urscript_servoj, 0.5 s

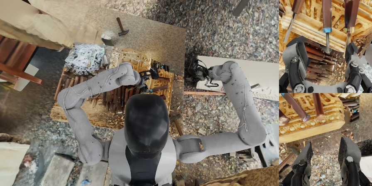R joints -96 30 107 -90 27 -56 46, 441 -308 340, 30 64 -71, 91 -42 0, 49. L joints -21 -62 -11 -99 -15 -5 -73, 383 -45 318, 10 -49 -87, -98 -21 0, 70. Camera -21 9 1240, 36 0 -93, -2 -100 0
servoj([-1.6775, 0.5178, 1.8642, -1.5780, 0.4797, -0.9708, 0.8105]) # right
rq_move(151) # right
servoj([-0.3648, -1.0753, -0.1910, -1.7277, -0.2582, -0.0899, -1.2756]) # left
rq_move(107) # left

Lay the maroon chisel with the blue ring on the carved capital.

halt
